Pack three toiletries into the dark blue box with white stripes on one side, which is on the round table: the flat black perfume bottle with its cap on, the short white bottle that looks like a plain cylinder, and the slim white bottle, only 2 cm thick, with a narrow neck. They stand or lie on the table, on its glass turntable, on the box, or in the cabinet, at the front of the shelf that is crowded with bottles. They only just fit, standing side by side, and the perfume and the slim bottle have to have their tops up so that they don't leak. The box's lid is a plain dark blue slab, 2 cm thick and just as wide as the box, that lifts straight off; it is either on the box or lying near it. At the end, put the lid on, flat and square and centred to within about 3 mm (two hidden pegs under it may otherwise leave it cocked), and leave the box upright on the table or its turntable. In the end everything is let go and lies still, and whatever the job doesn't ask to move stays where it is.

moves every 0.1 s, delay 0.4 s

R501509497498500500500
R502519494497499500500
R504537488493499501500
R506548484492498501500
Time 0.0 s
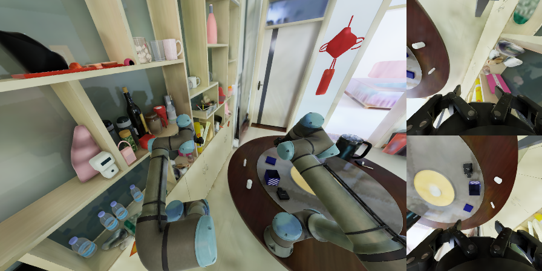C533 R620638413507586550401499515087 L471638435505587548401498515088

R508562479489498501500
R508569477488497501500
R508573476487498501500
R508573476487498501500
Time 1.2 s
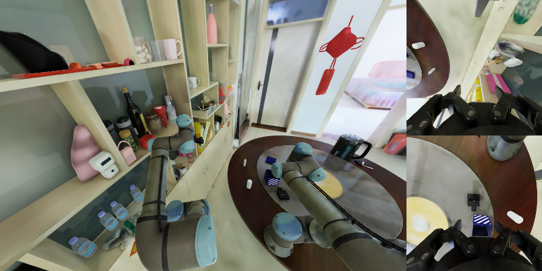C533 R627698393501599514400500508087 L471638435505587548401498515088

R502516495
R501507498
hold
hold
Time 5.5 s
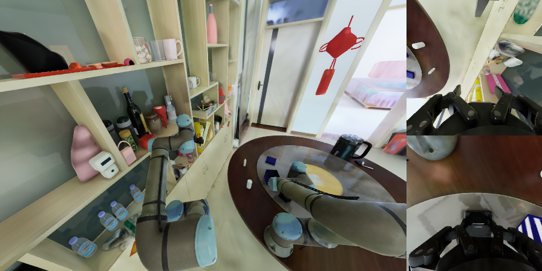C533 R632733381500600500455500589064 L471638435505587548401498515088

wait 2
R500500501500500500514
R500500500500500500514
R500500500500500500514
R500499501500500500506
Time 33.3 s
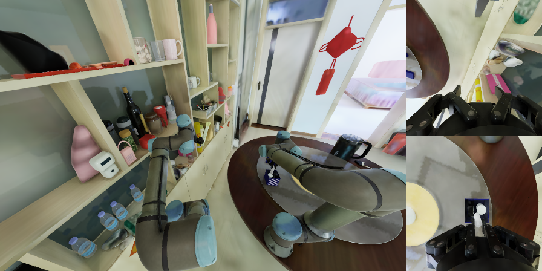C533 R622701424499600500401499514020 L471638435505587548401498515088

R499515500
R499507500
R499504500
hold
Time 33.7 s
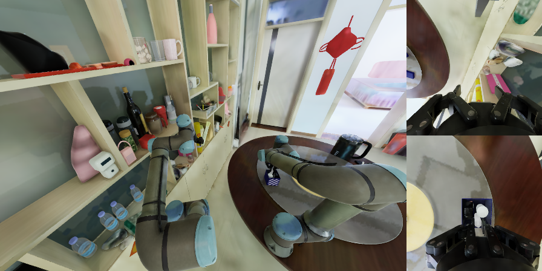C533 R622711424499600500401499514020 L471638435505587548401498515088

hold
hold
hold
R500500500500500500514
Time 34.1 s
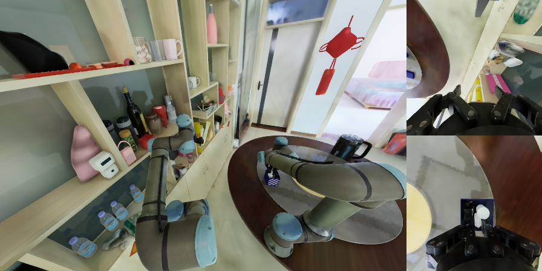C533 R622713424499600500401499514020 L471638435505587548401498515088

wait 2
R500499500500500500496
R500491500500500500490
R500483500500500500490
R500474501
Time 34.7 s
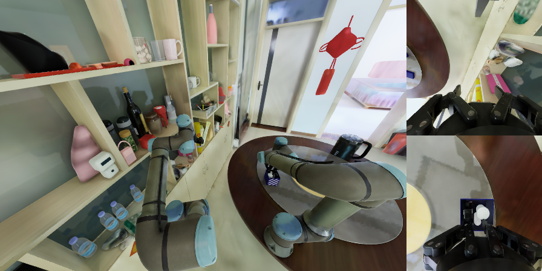C533 R622714424499600500401499514030 L471638435505587548401498515088

R500471501
R506470512500503499500
R511472523499506498500
R522491541499511496500
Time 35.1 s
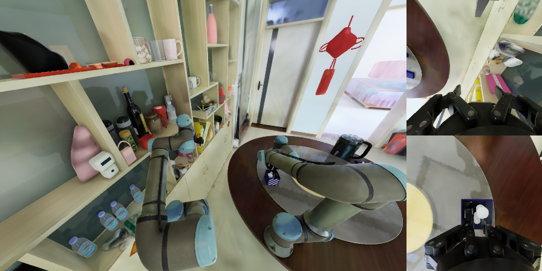C533 R622710423499600500401499514023 L471638435505587548401498515088

R528508552498514495500
R532521559498516495500
R532520561498517495500
R532521560498516495500
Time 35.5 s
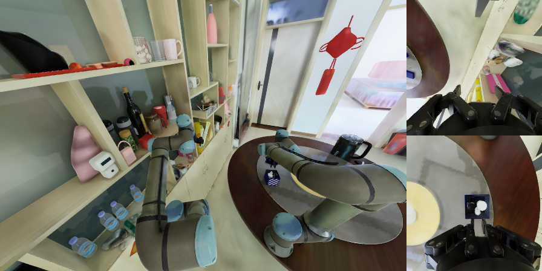C533 R624700429501600499402501519023 L471638435505587548401498515088

R532521560498516494500
R529520553498515495500
R526518548498514495500
R520513536498510497500
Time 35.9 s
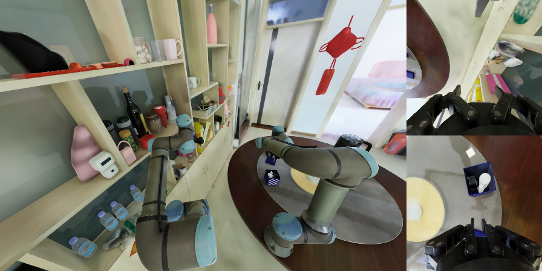C533 R635706450506600496408507537023 L471638435505587548401498515088

R515510527499507498500
R508505513500504499500
R504502506
hold
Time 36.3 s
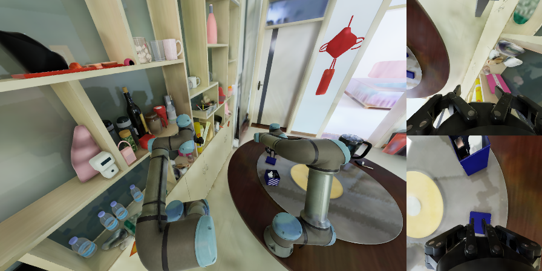C533 R645713469512599492417514553023 L471638435505587548401498515088

hold
hold
hold
R500506501500500500540
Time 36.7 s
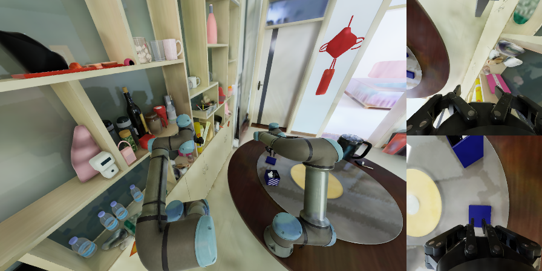C533 R648715474513599491420515557023 L471638435505587548401498515088

R500512502499501500540
R500520502499501500540
R500523500500501500540
R500523500500500500538
R499522499500500500525
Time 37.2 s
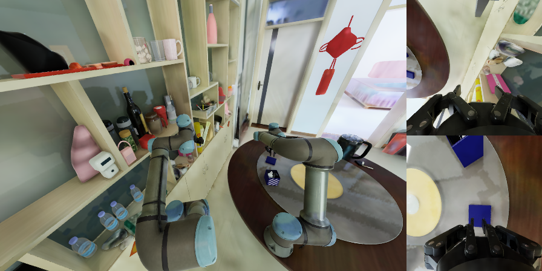C533 R648716474513599491420515557030 L471638435505587548401498515088

R499519500500500500513
R499516499
R500515500
R500514499
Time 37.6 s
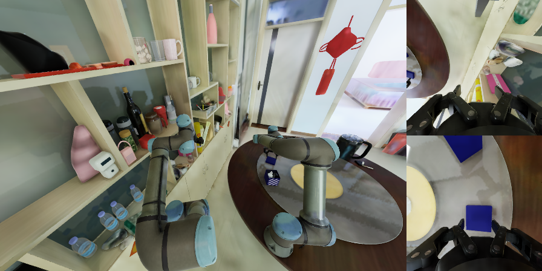C533 R648724474513599491420516558080 L471638435505587548401498515088

R500512500
R499508499
R502505498
R503504496
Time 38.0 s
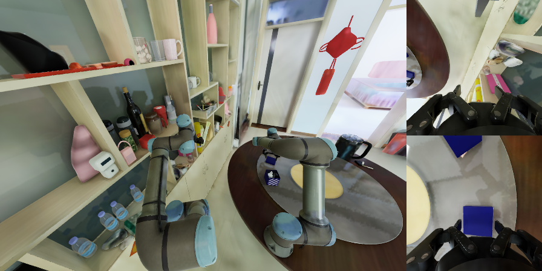C533 R648730475513599491420516558087 L471638435505587548401498515088

R503505497502500504500
R501506498504500507500
R500508500506500509500
R499508500506500508500
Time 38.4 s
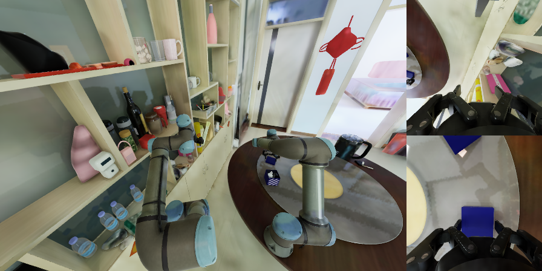C533 R648732474513599491420516558087 L471638435505587548401498515088

R498505501505500506500
R498503500503500504500
hold
hold
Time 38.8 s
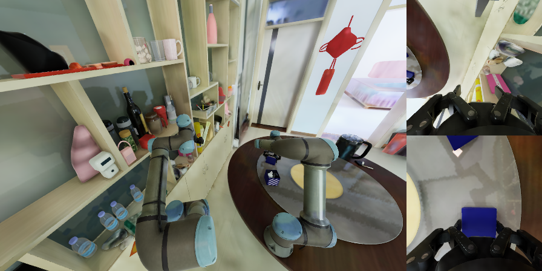C533 R649735474505600496419506559087 L471638435505587548401498515088

hold
hold
R499499500500500500482
R500499500500500500482
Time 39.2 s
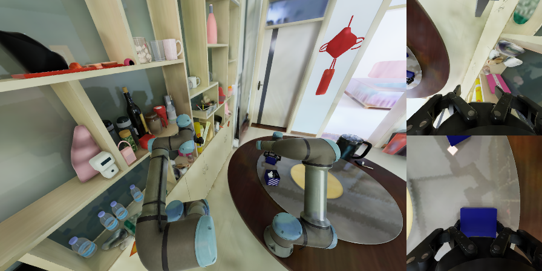C533 R648736474500600500419501559087 L471638435505587548401498515088

R500499500500500500483
R500499500500500500485
R499493500500500500485
R499487500500500500485
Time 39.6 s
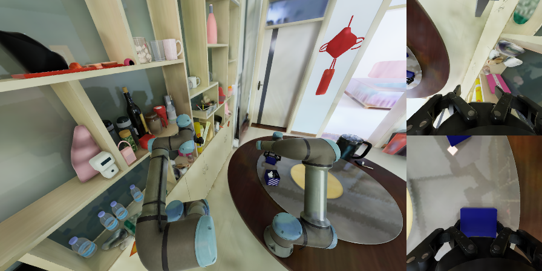C533 R648736474500600500419500559085 L471638435505587548401498515088

R499476500
R499471499
R495459492500497500490
R491451485500495500490
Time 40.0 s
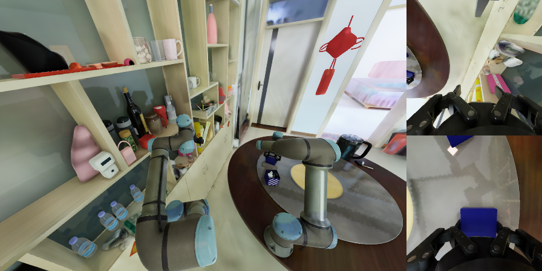C533 R648735474500600499419501559084 L471638435505587548401498515088

R485446474501491500490
R481449466500489500490
R475463454500485500490
R471475448500483500490
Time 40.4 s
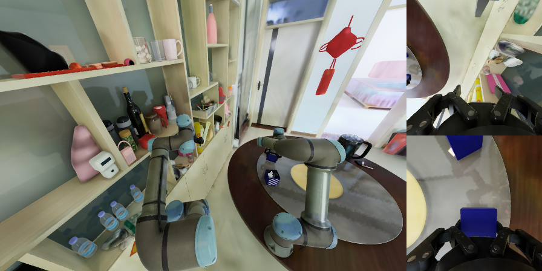C533 R648726473500600499419501559084 L471638435505587548401498515088

R468490442500482500490
R468496442500482500490
R470500446500483500490
R473500451501484500490
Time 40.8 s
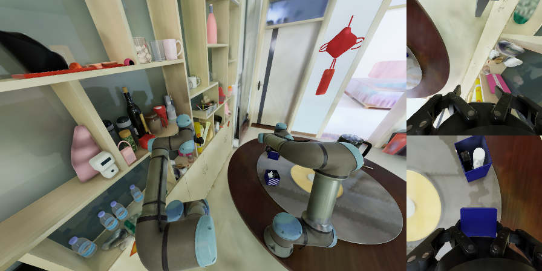C533 R640707459500600499410500545084 L471638435505587548401498515088

R479499463500488500490
R484500471500491500490
R492500485500496500490
R496501493
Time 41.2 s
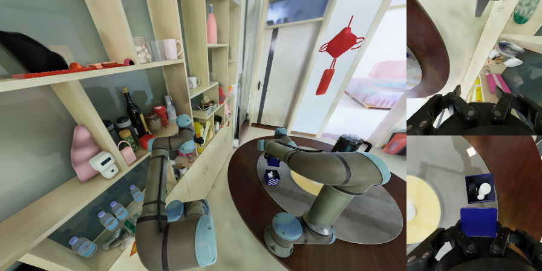C533 R629705438500600500403500524084 L471638435505587548401498515088

hold
hold
hold
R499502493
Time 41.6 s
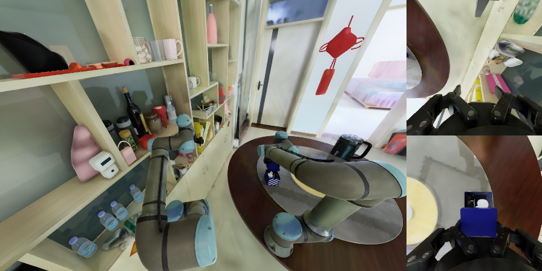C533 R624705429500600500401500514084 L471638435505587548401498515088

R498504486
R497506478
R497507475
R497507478
R498507483
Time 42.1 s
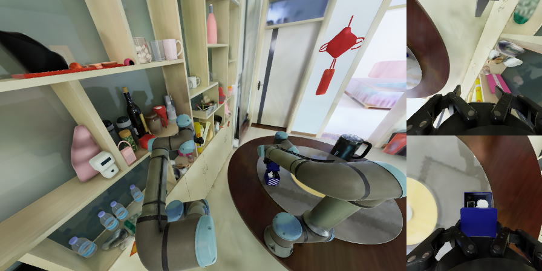C533 R624706428500600500401500514084 L471638435505587548401498515088

R498507492500501501490
R499508496
R500507499
R501507499
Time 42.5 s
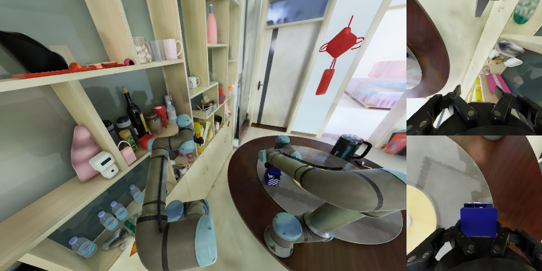C533 R623708419500600500401500514084 L471638435505587548401498515088

R501506500
R500506500
R500504500
hold
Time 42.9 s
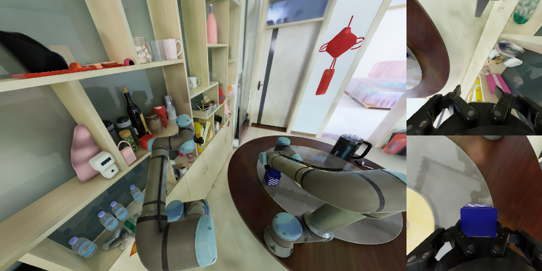C533 R622711418499600500401499515084 L471638435505587548401498515088

hold
hold
hold
R500500500500500500514
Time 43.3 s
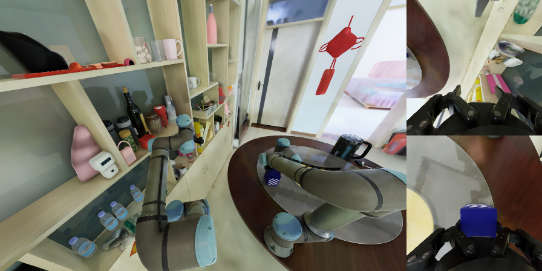C533 R622712418499600500401499515084 L471638435505587548401498515088

hold
hold
R500499500
R500493500
R500487500
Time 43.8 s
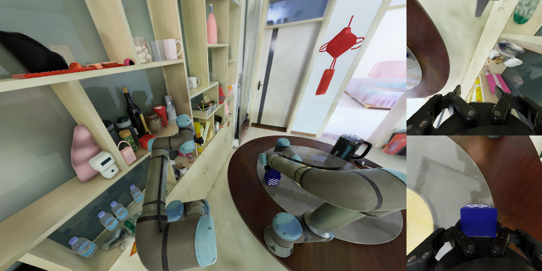C533 R622712418499600500401499515085 L471638435505587548401498515088

R500480500
R500478500
R499470495507500498500
R499463489514500497500
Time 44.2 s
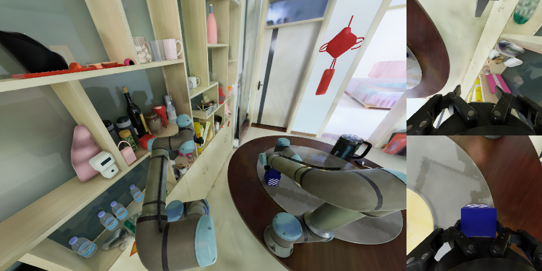C533 R622711418499600500401499515087 L471638435505587548401498515088

R498459481523500496500
R498461479526500496500
R497469481523500496500
R498475486518500497500
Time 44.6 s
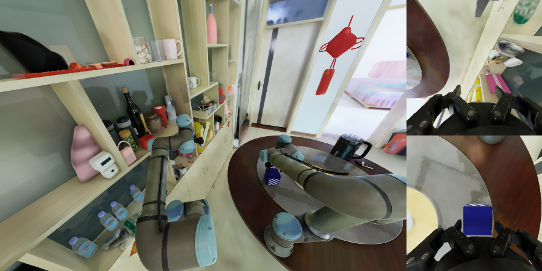C533 R622702417500600504401500515087 L471638435505587548401498515088

R499487493509500499500
R500495497504500500500
hold
hold
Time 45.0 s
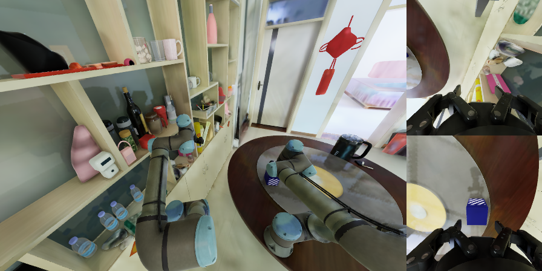C533 R621689410505594533401500515087 L471638435505587548401498515088

hold
hold
hold
hold
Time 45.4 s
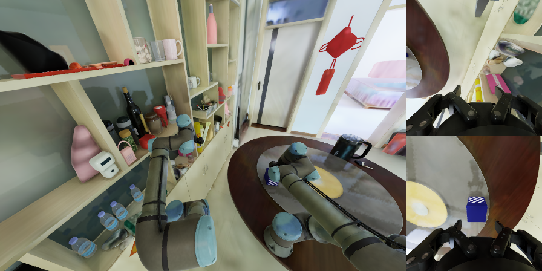C533 R621687409505592538401500515087 L471638435505587548401498515088

hold
hold
hold
hold
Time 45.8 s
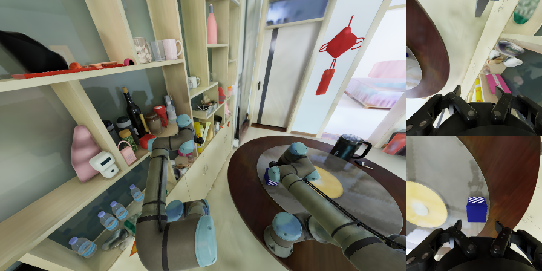C533 R621687409505592538401500515087 L471638435505587548401498515088

hold
hold
hold
hold
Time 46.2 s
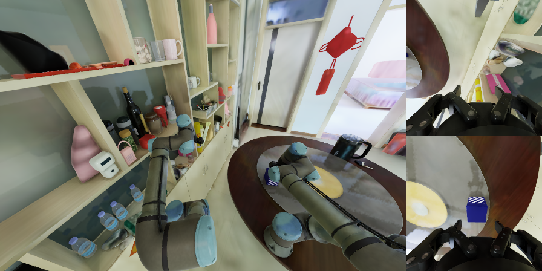C533 R621687409505592538401500515087 L471638435505587548401498515088

done
